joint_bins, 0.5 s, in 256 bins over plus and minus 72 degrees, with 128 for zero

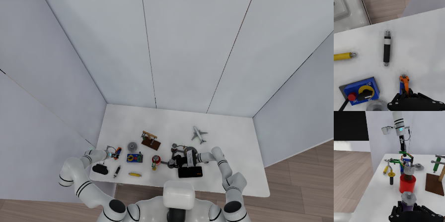R joints 36 112 -105 -32 -79 -70 63, 299 3 55, -4 85 -53, 100 5 0, 28. L joints -41 -60 173 70 62 21 15, 351 394 48, 25 -7 -97, 29 96 0, 8. Camera 27 21 1349, 46 1 -89, 1 -100 -1

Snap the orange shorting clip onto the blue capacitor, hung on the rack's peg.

128 128 128 128 128 128 128 0 136 124 113 125 145 135 122 0
